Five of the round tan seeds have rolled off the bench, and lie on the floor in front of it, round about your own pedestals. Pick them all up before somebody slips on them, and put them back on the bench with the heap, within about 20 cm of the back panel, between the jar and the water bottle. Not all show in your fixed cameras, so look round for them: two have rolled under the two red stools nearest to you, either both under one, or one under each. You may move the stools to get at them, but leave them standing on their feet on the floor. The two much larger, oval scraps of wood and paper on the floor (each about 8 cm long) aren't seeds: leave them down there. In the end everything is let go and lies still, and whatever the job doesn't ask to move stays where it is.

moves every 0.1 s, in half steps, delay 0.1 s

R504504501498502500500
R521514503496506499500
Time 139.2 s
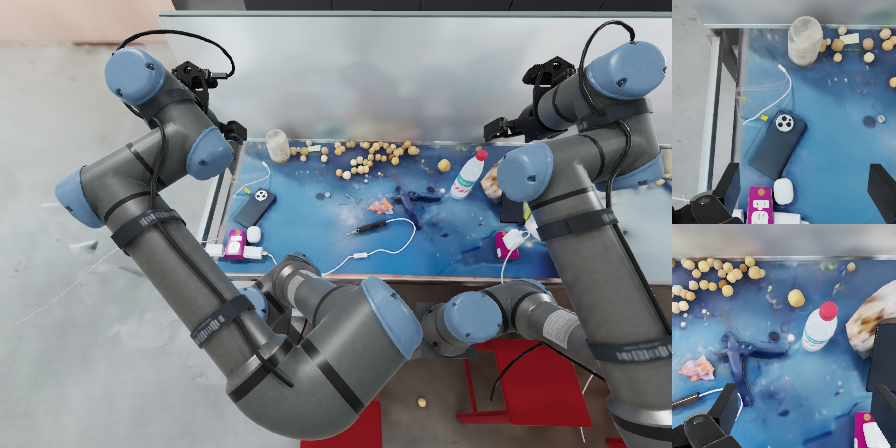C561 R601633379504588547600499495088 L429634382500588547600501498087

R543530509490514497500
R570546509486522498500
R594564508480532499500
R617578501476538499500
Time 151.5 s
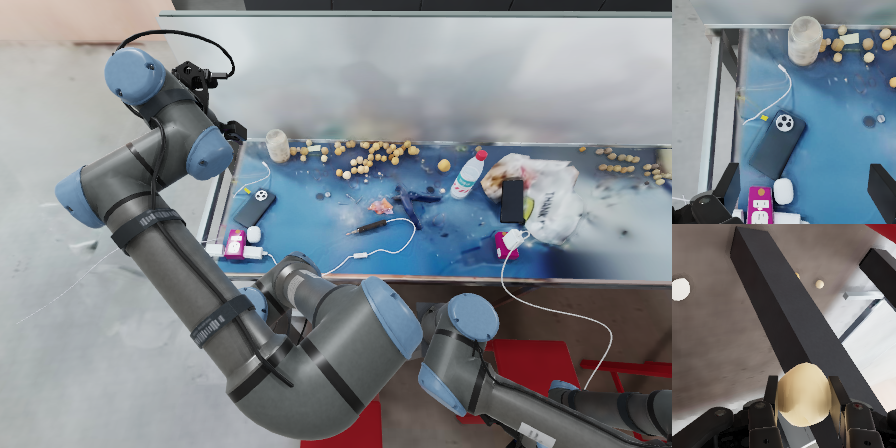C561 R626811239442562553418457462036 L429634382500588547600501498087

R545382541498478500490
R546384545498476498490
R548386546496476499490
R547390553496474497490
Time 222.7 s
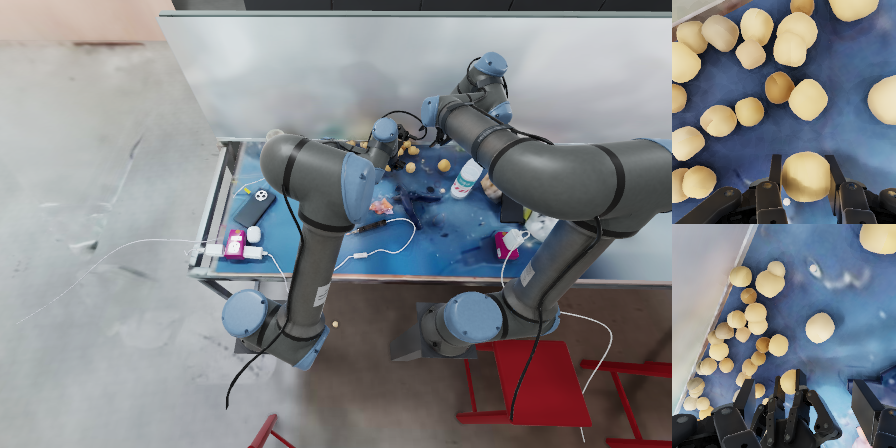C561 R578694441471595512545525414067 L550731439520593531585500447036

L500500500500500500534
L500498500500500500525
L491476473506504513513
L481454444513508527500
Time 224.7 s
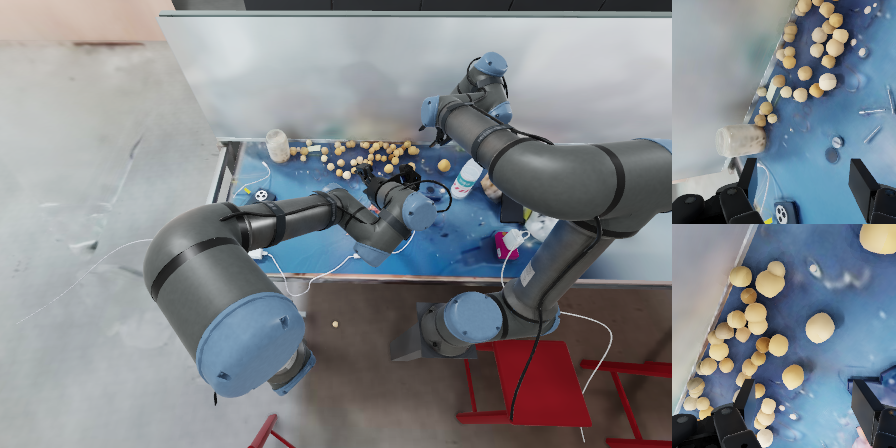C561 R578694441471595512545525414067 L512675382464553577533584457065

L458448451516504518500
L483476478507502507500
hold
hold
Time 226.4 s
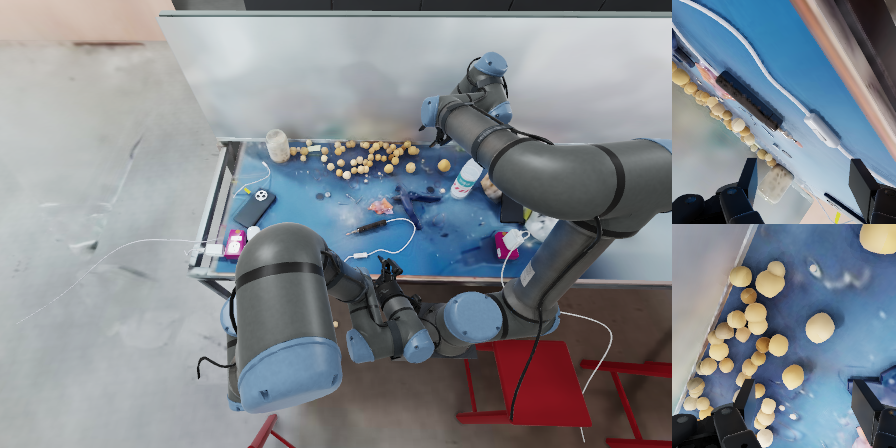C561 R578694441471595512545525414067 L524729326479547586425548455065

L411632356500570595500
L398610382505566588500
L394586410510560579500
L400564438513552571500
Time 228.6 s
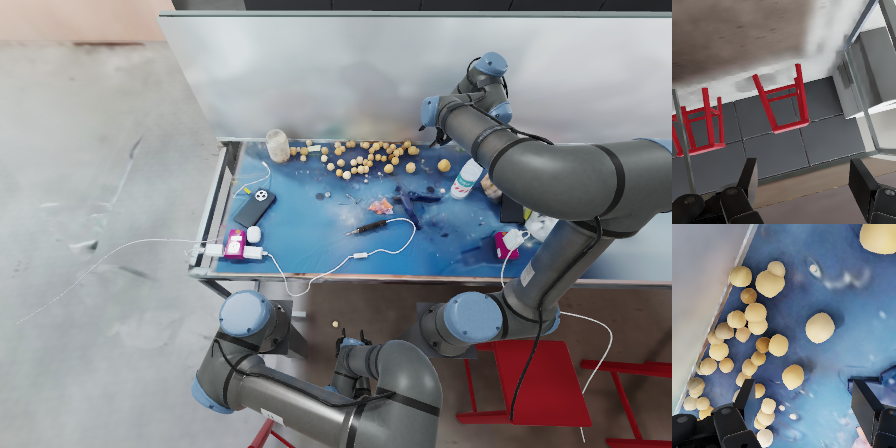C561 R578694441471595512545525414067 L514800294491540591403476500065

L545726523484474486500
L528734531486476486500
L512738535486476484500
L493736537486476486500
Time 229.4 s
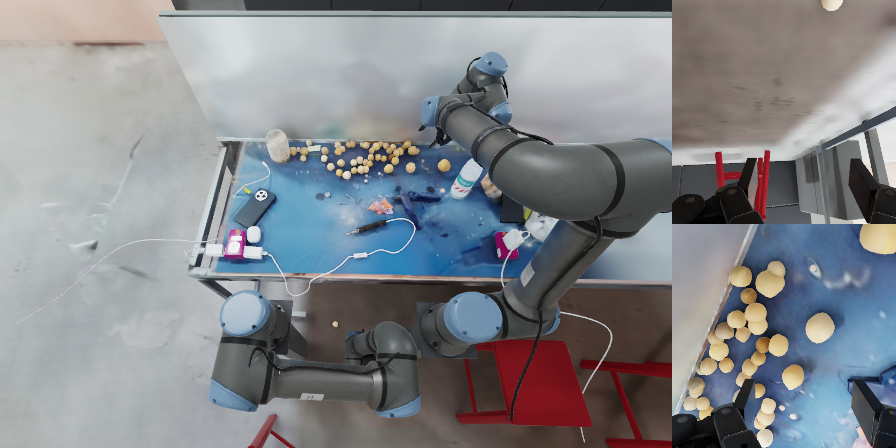C561 R578694441471595512545525414067 L516881305475558577404493473065

L430662523490482485500
L432638519492484487500
L435614512493486489500
L443590509495490493500
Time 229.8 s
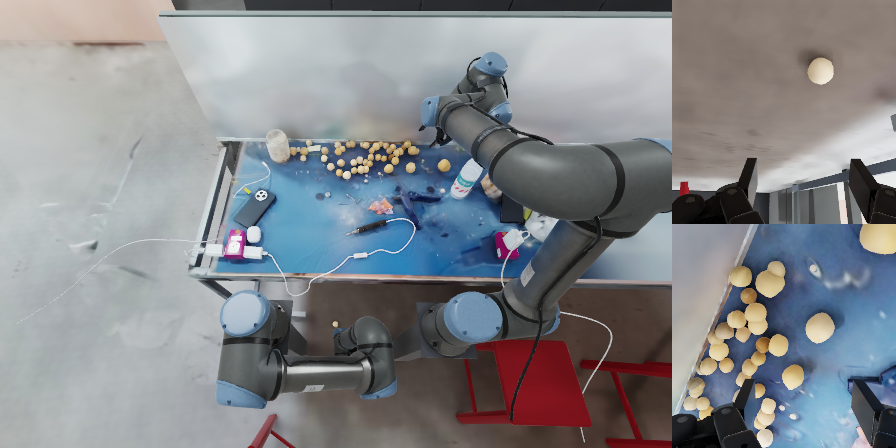C561 R578694441471595512545525414067 L503910309472566570407500463065

L456564505495492495500
L472538503498494496500
L486516502
L494504501
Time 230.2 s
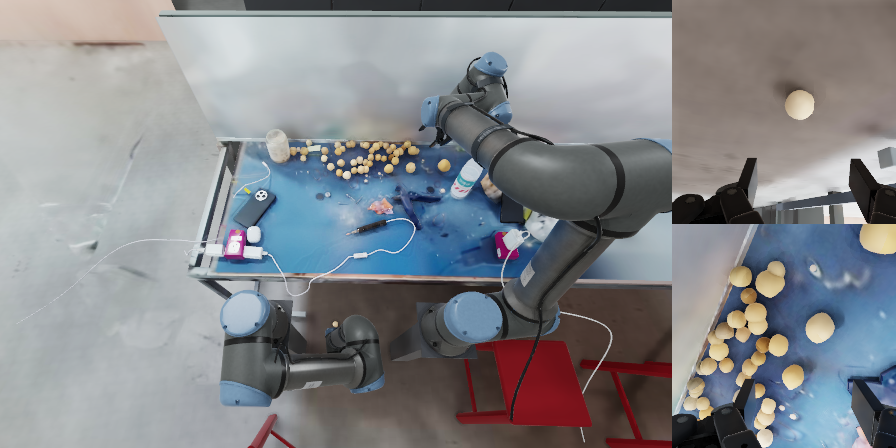C561 R578694441471595512545525414067 L499916309472567568408502460065

L496502500
hold
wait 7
L497510506498496498500
L490536519489482495500
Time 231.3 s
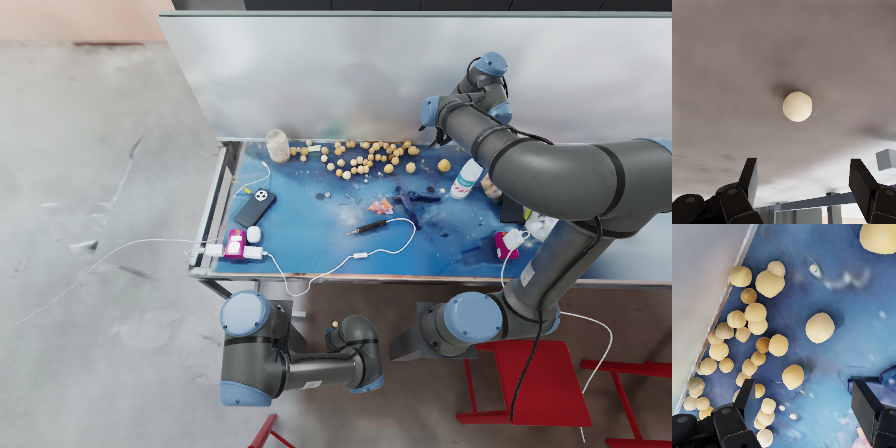C561 R578694441471595512545525414067 L498917309471567568409502460065

L480568537479464491500
L476590549472450487500
L474592552472446483500
L479578545478452483500
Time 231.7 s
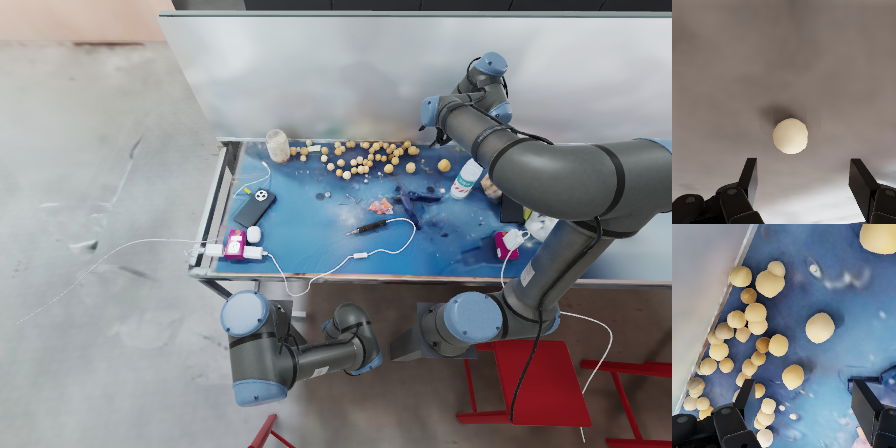C561 R578694441471595512545525414067 L494931317461579548423500437065

L484552530484468486500
L494524515493486493500
L499506504
hold
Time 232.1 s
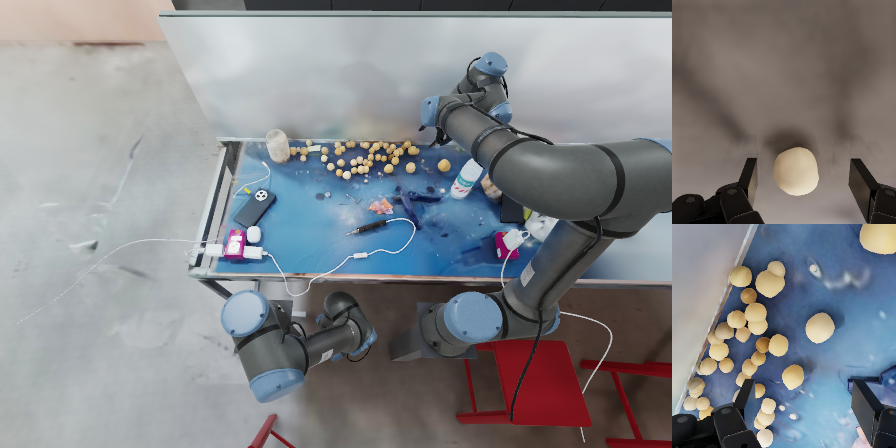C561 R578694441471595512545525414067 L492937321460584536433500426065

hold
hold
L502500502500500500460
L502500502500500500460
L502500502500500500460
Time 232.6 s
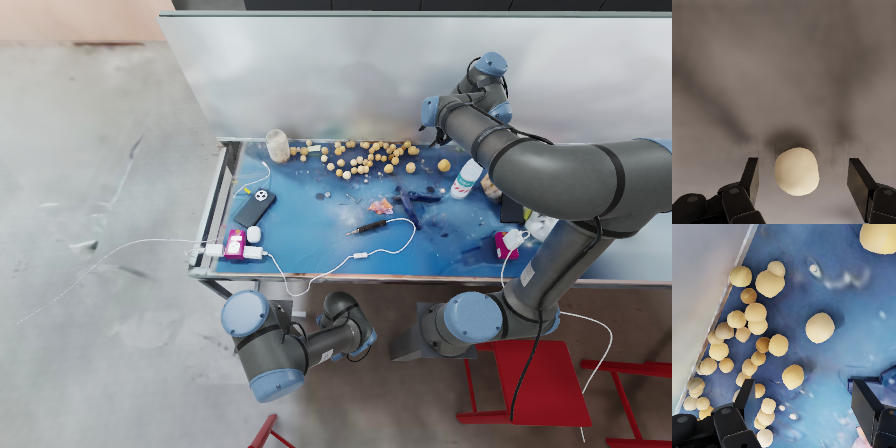C561 R578694441471595512545525414067 L492937321460584537432500426047

L500500502500500500460
L502500502500500500468
L502500502500500500470
L502500502500500500471
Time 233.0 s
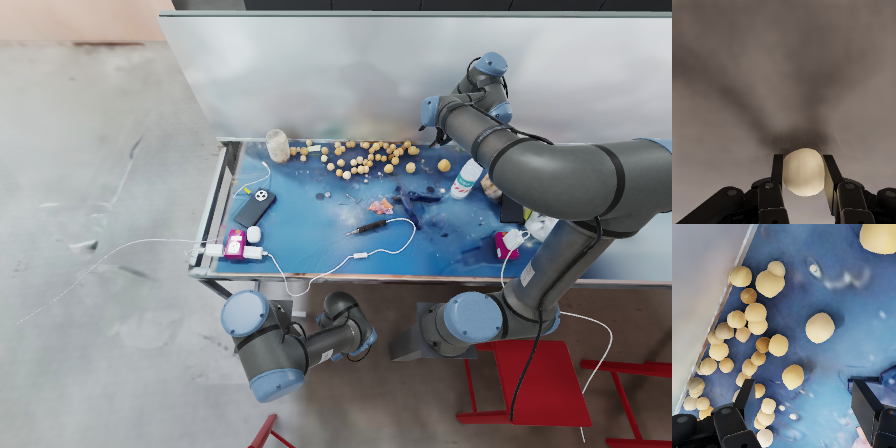C561 R578694441471595512545525414067 L492937321460584537432500426029

L502500502500500500470
L523470487502512504490
L543442472503524506490
L559414458505532509490
L559412458505532507490
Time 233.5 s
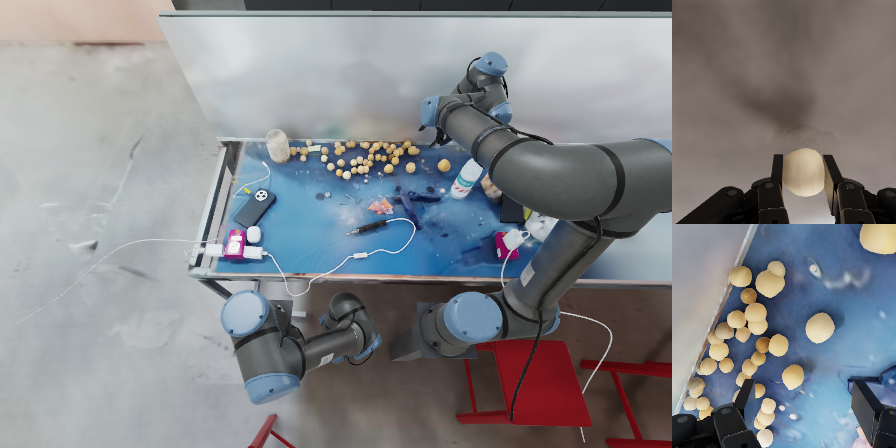C561 R578694441471595512545525414067 L498929317462582542424498435029

L557406457505530507490
L553404457505530507490
L551400455505530507490
L547398454507528507490
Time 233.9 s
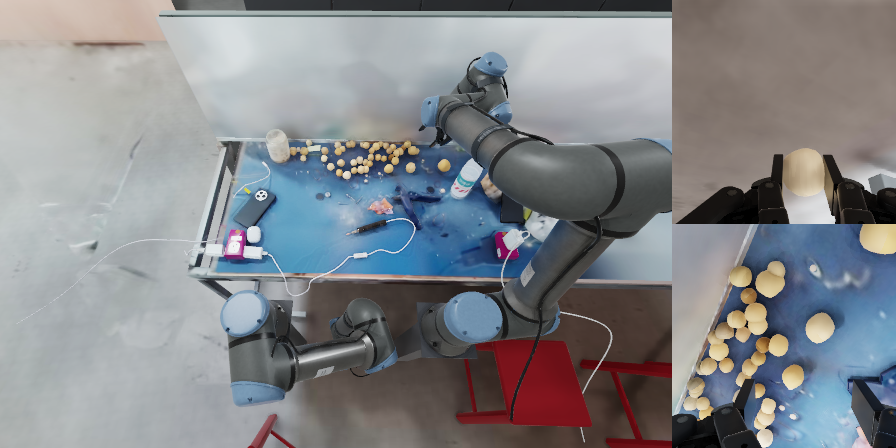C561 R578694441471595512545525414067 L507912309466579552414496450029

L544392452505528505490
L543390454505526505490
L539386455505526505490
L537386457505524505490
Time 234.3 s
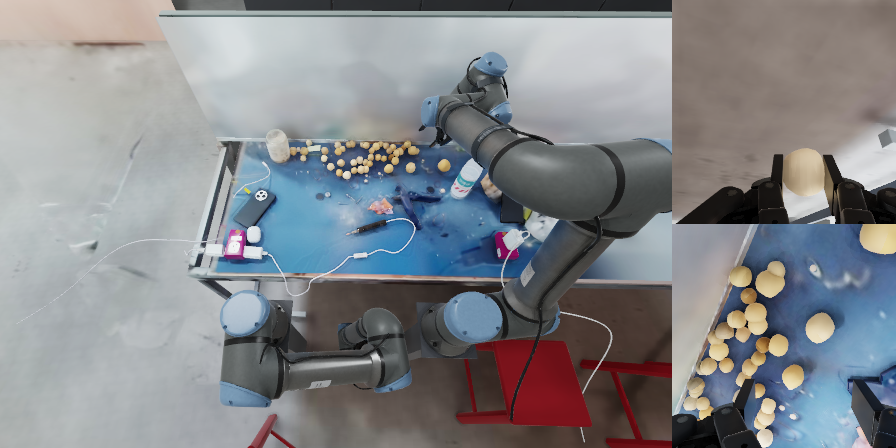C561 R578694441471595512545525414067 L515893301473576559407494465029

L533382460504522503490
L531382462502520504490
L528378464502520504490
L528378466502518504490
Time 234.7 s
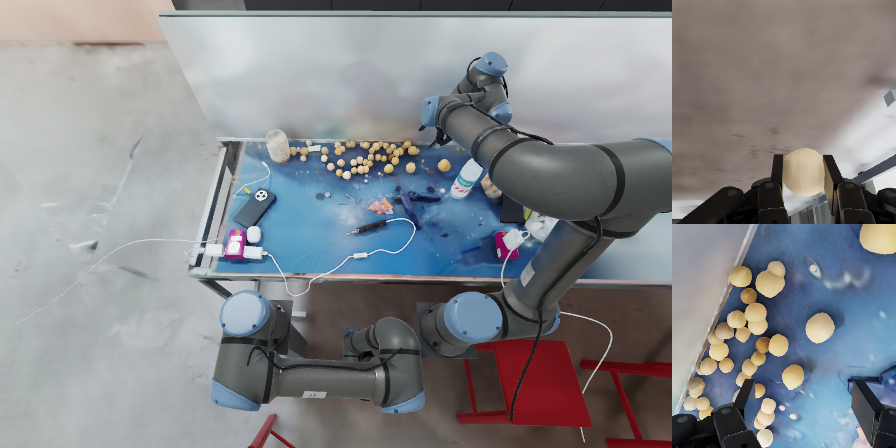C561 R578694441471595512545525414067 L520871294479574564403492477029

L525376471502518504490
L525376475502516504490
L520374479502516504490
L520374481502514502490
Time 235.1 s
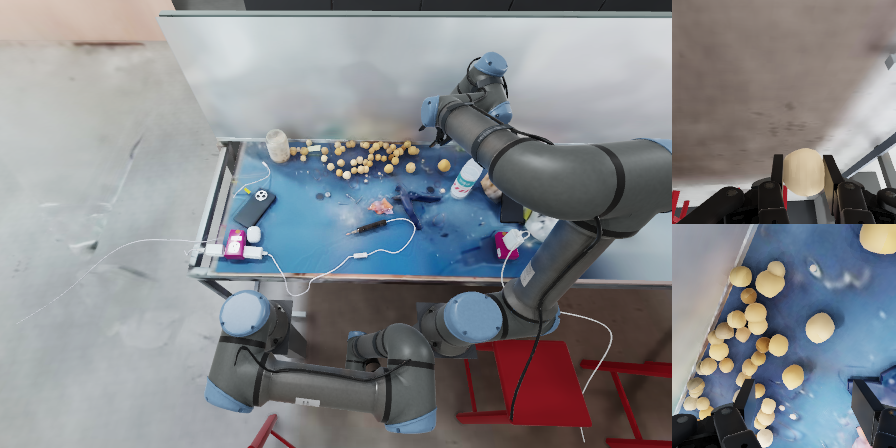C561 R578694441471595512545525414067 L524849289484572567401490488029

L517372488500512502490
L519372492500510502490
L516372498500508502490
L516374500500508500490
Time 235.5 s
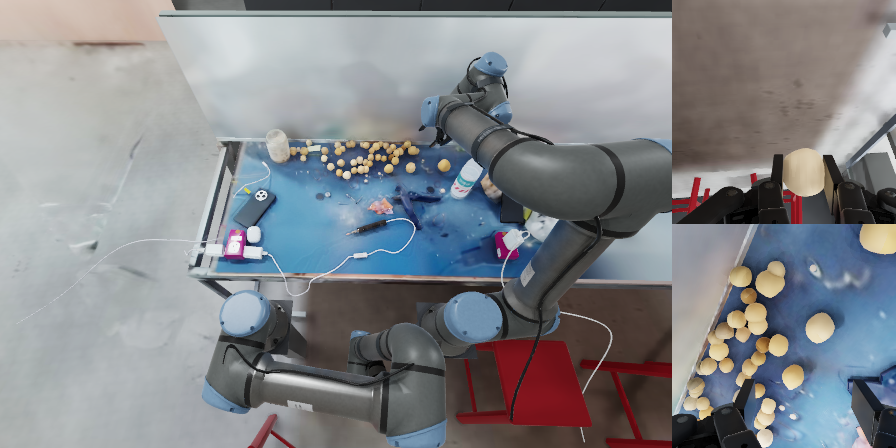C561 R578694441471595512545525414067 L527826288488572569401489494029

L513376508498506500490
L514376512498506500490
L513376521498504498490
L511376525
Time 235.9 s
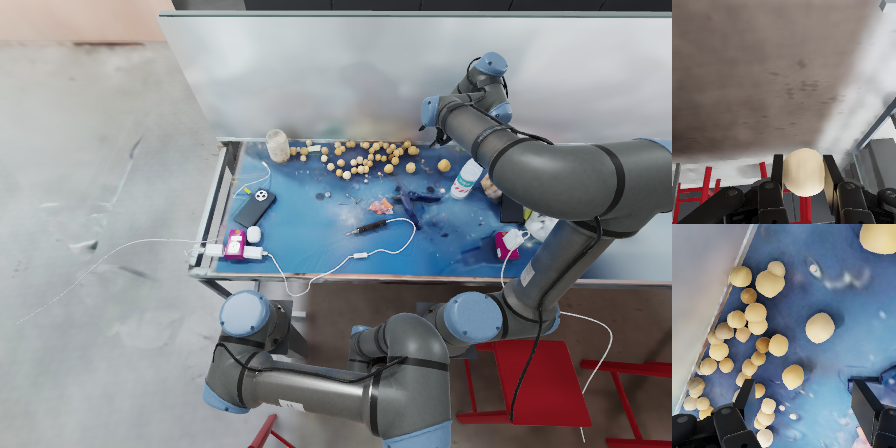C561 R578694441471595512545525414067 L529804289490572568401488498029

L510380531498500496490
L510382535496500497490
L509386539495498495490
L509386543495498495490
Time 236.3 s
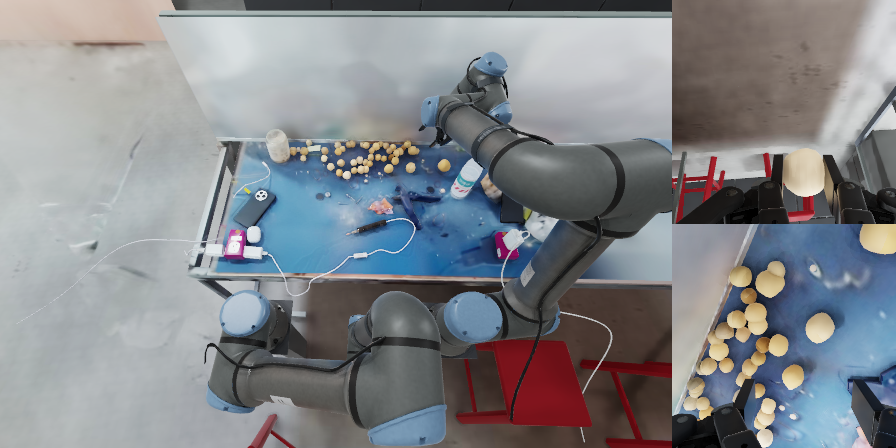C561 R578694441471595512545525414067 L531782296492574567400491498029

L508390547497496492490
L506390550497496492490
L503394554497496490490
L503394556497496490490
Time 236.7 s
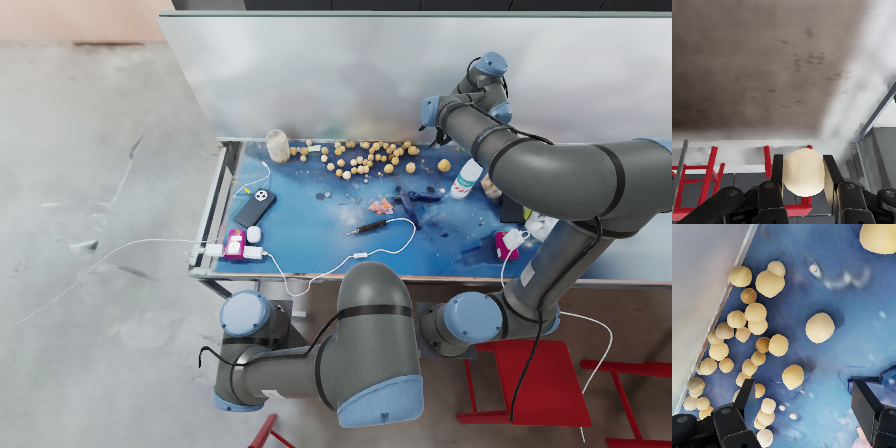C561 R578694441471595512545525414067 L532762304494576565400496496029

L502396560499494488490
L504396562500494488490
L500398564500494486490
L498398565500494486490
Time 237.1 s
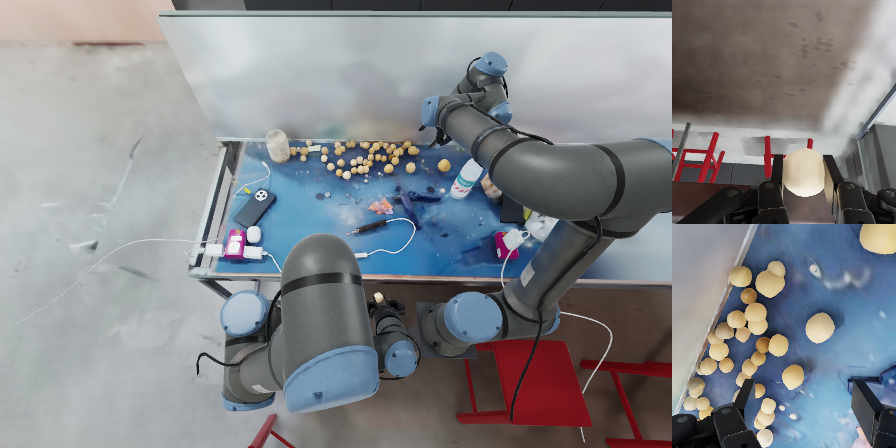C561 R578694441471595512545525414067 L533744316498576565400503493029

L494396565502494486490
L494394565504494485490
L492394565506494483490
L490394566506492481490
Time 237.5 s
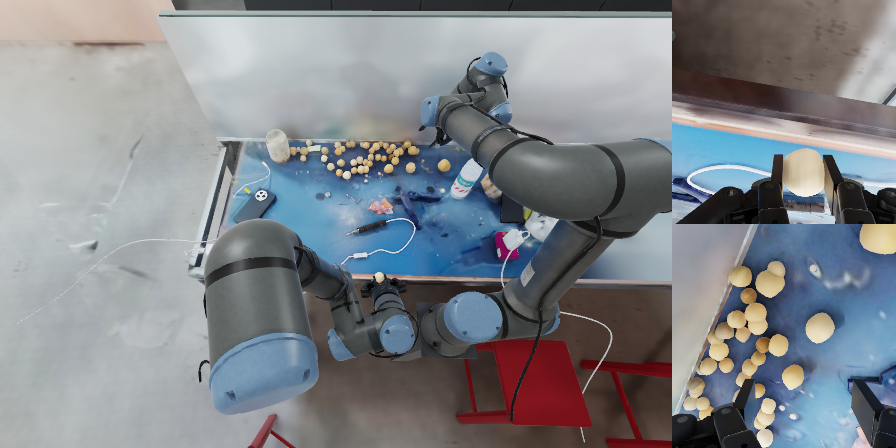C561 R578694441471595512545525414067 L532724327503575566402513489029

L484394565508494483490
L482392563508494483490
L479390559510494483490
L477388557512494482490
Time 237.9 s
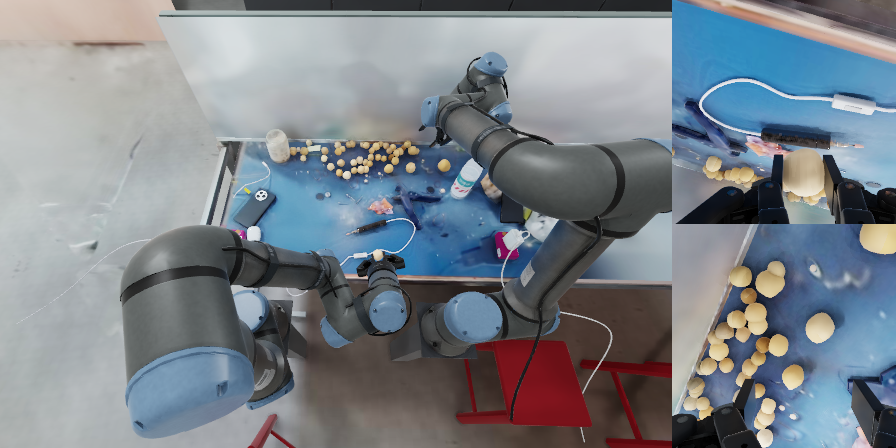C561 R578694441471595512545525414067 L529702340509570571405526486029

L474386554514494482490
L470384552514494482490
L482424533509496489490
L492466515503498496490
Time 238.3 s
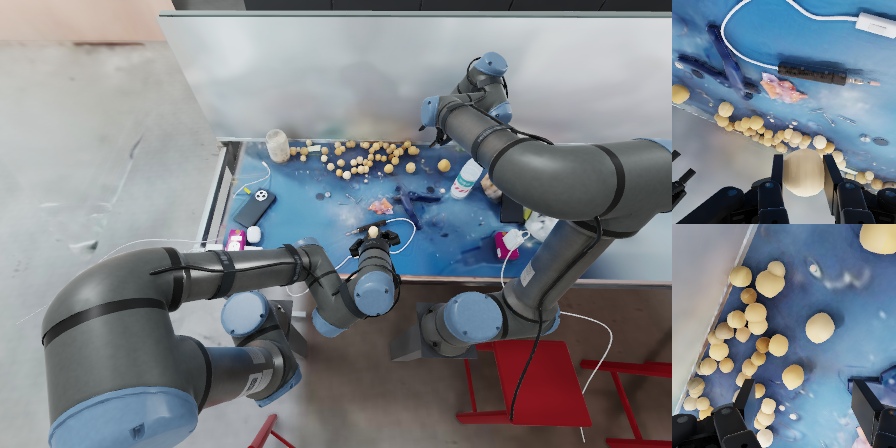C561 R578694441471595512545525414067 L524685348512564576408536485029

hold
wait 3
L505500509
L519502536497498504490
L536508578493494509490
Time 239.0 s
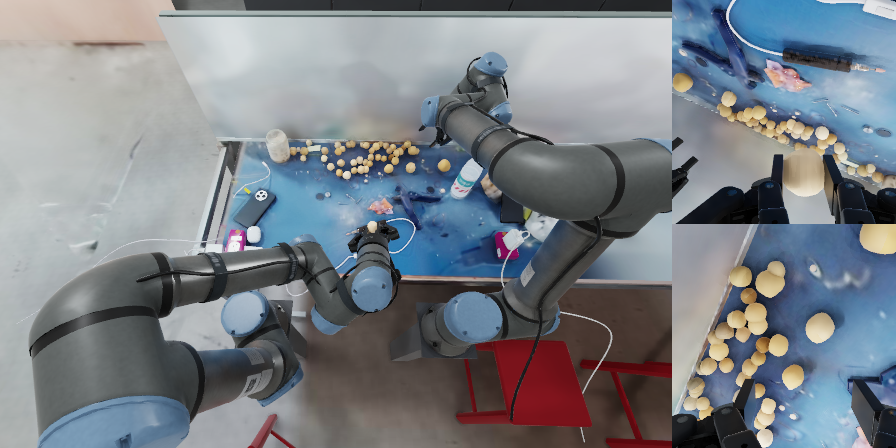C561 R578694441471595512545525414067 L526686352511565575408534484029

L552516625488492516490
L555530666482490518490
L548546704478488521490
L529566734474486519490
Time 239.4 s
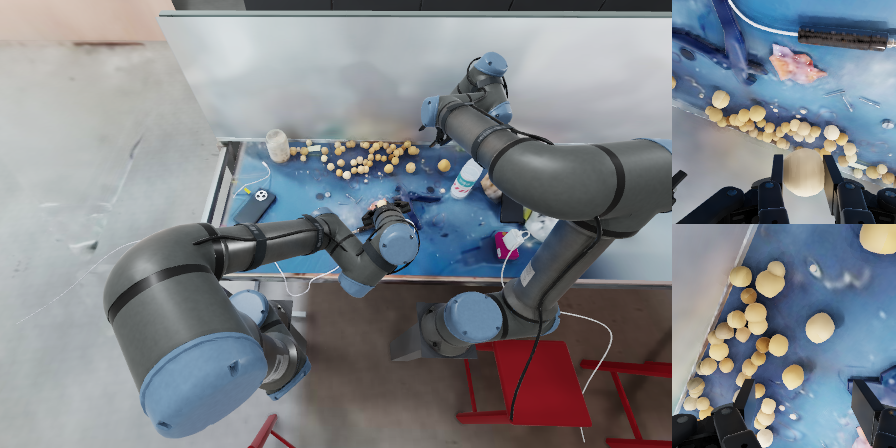C561 R578694441471595512545525414067 L535690377500572569406524476029

L506588753474486517490
L478606761472486516490
L451620754471486512490
L427626737471488510490
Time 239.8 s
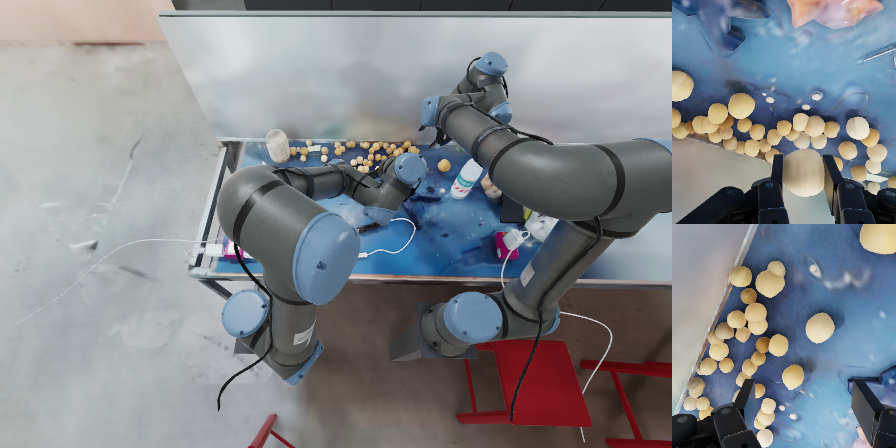C561 R578694441471595512545525414067 L531710429486583554407508464029

L411626707474488505490
L410614668478490505490
L421592625484492502490
L447560575490496501490
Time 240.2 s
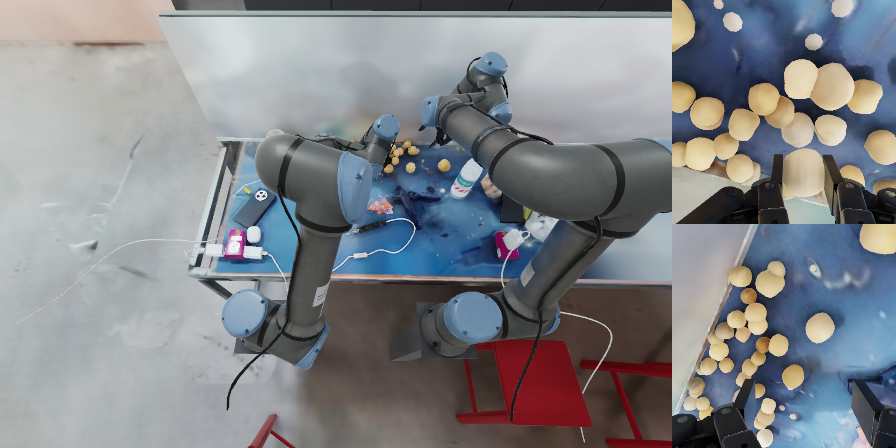C561 R578694441471595512545525414067 L517729458481589542409500458029

L476528531
L495508507
hold
hold
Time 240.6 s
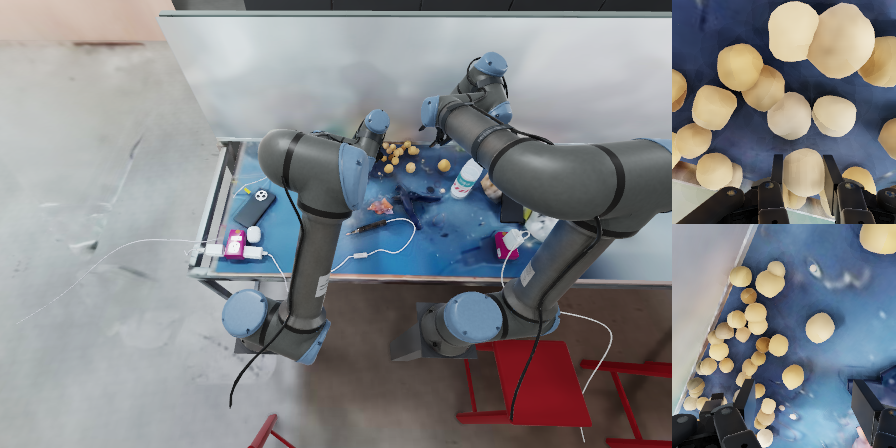C561 R578694441471595512545525414067 L515731460481589541410500457029

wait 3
L498500500500500500537
L498500500500500500537
L500498500500500500537
L500498500500500500527
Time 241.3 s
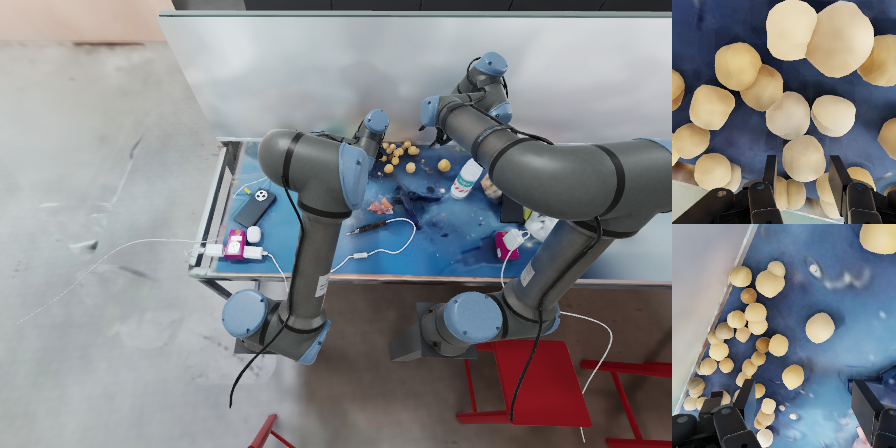C561 R578694441471595512545525414067 L515731460481589541410500457051

L507462495504502498514
L513424492509502495500
L518394486513502494500
L520394483513502494500
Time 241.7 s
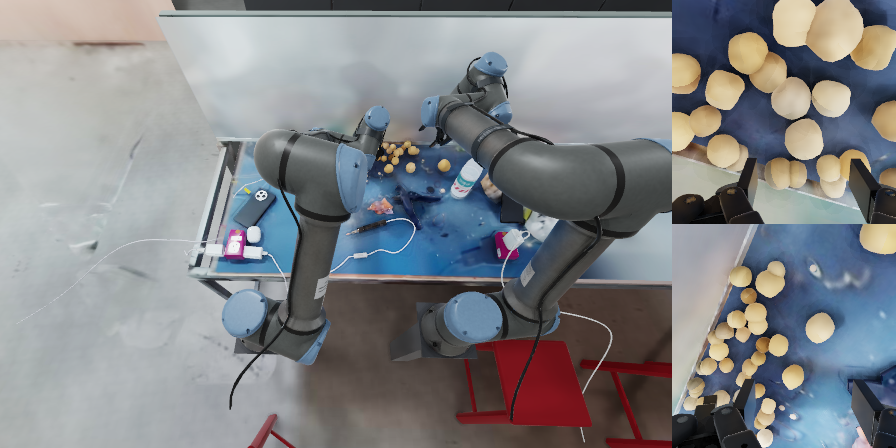C561 R578694441471595512545525414067 L516721459483588545409504458065

L518396480514504496500
L515398478513504494500
L510434485508502497500
L505468493
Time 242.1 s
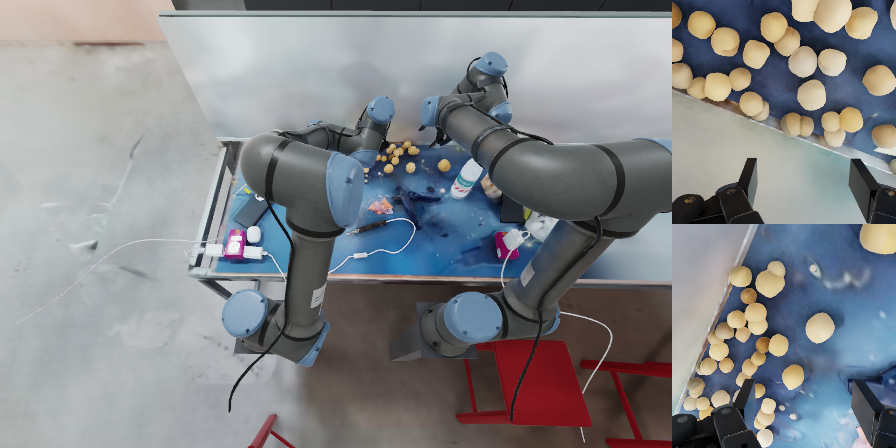C561 R578694441471595512545525414067 L519704456487585552409510460065

hold
hold
hold
hold
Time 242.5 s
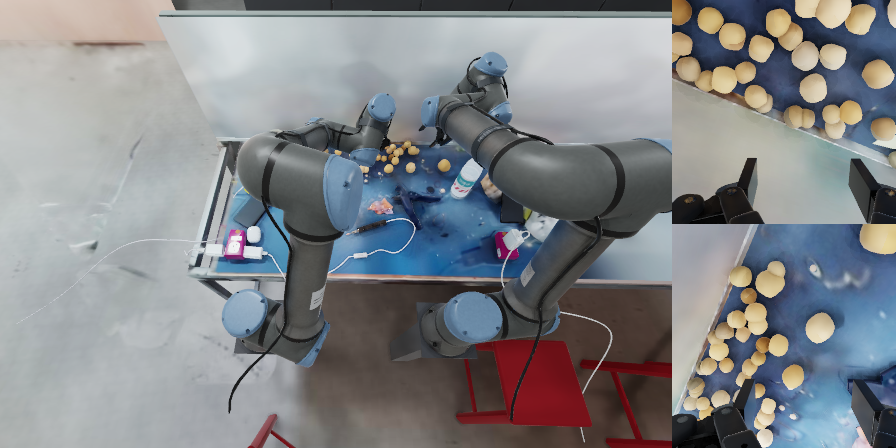C561 R578694441471595512545525414067 L519703456486585551409509460065

hold
hold
hold
hold
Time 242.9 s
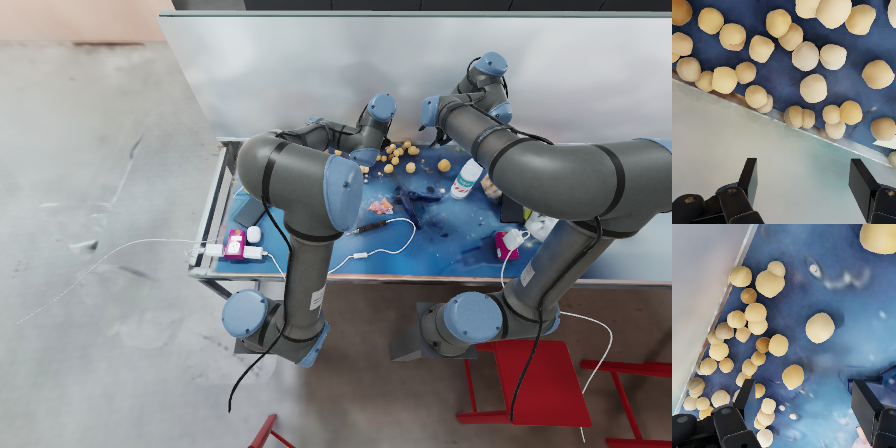C561 R578694441471595512545525414067 L519703456486585551409509460065

hold
hold
hold
hold
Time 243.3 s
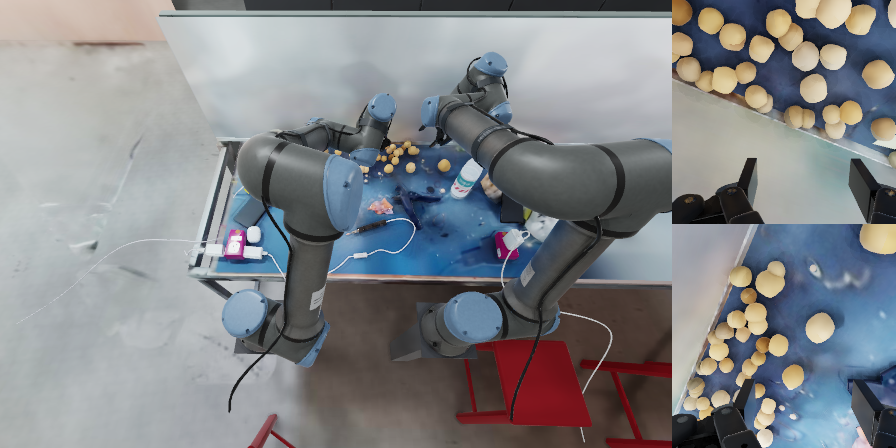C561 R578694441471595512545525414067 L519703456486585551409509460065

hold
hold
hold
hold
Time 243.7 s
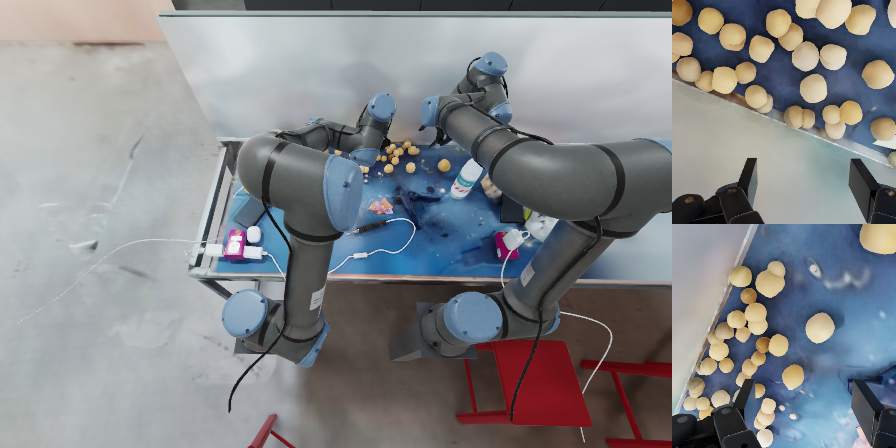C561 R578694441471595512545525414067 L519703456486585551409509460065

done
